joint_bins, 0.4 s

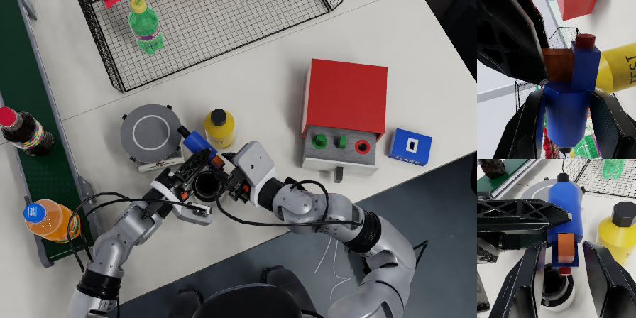R joints -34 -38 18 -36 79 51 -31, 307 -25 146, 73 57 -38, 56 -81 -15, 29. L joints -32 40 -23 -5 57 -26 -11, 332 0 134, 57 -81 -14, 12 25 -96, 32. Camera 78 4 941, 28 -7 -96, -25 -97 0

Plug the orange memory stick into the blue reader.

127 129 128 131 129 128 130 0 128 128 128 128 128 128 128 0
